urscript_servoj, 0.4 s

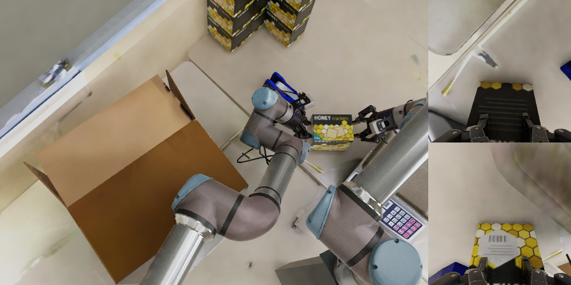R joints 20 -19 98 -140 -63 -140, 371 -632 95, 33 55 -77, -86 51 -1, 45. L joints 37 12 24 -143 -126 56, 454 -491 91, -38 -52 -77, 86 -51 -8, 46. Camera 167 73 1574, 27 -15 -95, -49 -87 0
servoj([0.3498, -0.3351, 1.7117, -2.4384, -1.0911, -2.4482]) # right
rq_move(123) # right
servoj([0.6401, 0.2162, 0.4266, -2.5024, -2.1970, 0.9834]) # left
rq_move(120) # left

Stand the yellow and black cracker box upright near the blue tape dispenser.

servoj([0.3378, -0.3366, 1.7028, -2.4160, -1.0962, -2.4601]) # right
servoj([0.6453, 0.1950, 0.4626, -2.5145, -2.2010, 0.9941]) # left
rq_move(123) # left
